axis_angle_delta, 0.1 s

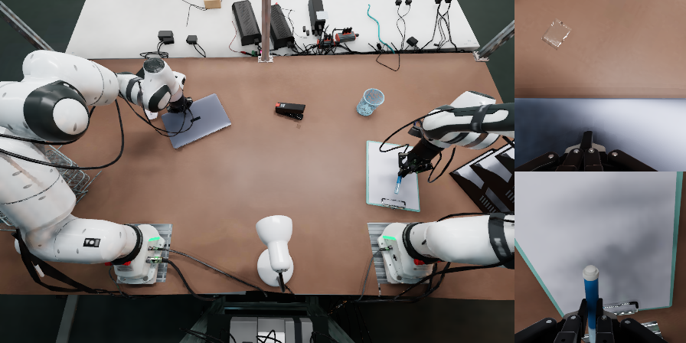R 262 -552 87, -40 18 -90, -39 -92 -1, 13. L 619 419 29, 15 7 -99, 46 -89 1, 0. Camera -11 34 933, 32 2 -95, 0 -100 -2

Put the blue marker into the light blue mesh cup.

right position: -0.9 -0.8 1.0; rotation: -0.70 0.44 0.56 1.2; gripper: 0.0
left position: 0.6 0.3 -0.5; rotation: 0.77 -0.12 -0.63 1.1
